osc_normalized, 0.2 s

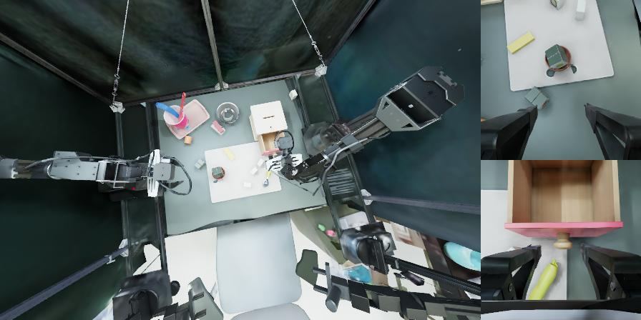R -34 -192 71, 50 0 -86, 0 -100 0, 46. L -43 224 185, -9 -50 -86, -98 17 0, 53. Camera -122 3 715, 16 -3 -99, -20 -98 0

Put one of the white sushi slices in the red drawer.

[-0.080, 0.020, 0.039, 0.022, 0.184, -0.296, -0.51, 0.000, 0.000, 0.000, 0.000, 0.000, 0.000, -0.72]
